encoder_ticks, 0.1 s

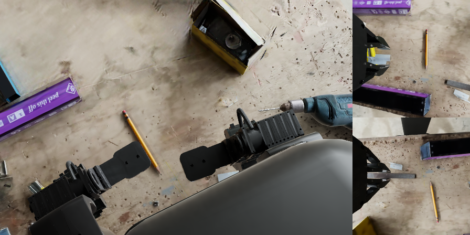R joints 20 -26 44 -123 79 53 86, 195 -124 41, 0 8 -100, 100 -8 0, 17. L joints -10 41 -70 -124 -58 80 -77, 247 162 51, 6 1 -100, -99 -11 -6, 46. Camera 162 20 898, 17 -8 -98, -41 -91 0
2271,1757,2544,646,2944,2652,3024,17,1935,2516,1248,634,1385,2960,1171,46

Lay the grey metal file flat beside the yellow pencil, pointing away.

2180,1712,2575,669,2873,2492,3039,0,1935,2516,1248,634,1385,2960,1171,46
